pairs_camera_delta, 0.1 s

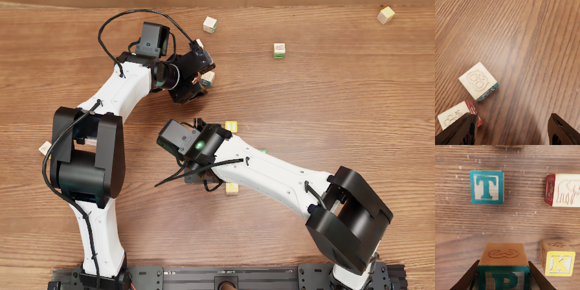R -22 62 840, -2 19 98, 100 -2 3, 29. L -48 -154 923, 56 0 83, 45 84 -31, 49. Camera 895, 1 -33 -94

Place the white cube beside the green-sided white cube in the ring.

R: position x=+3 y=+0 z=+5 rotation rx=+1.0 ry=+1.0 rz=+0.2 grip=-11 | L: position x=+0 y=-1 z=+0 rotation rx=+0.0 ry=-0.2 rz=-0.2 grip=+1
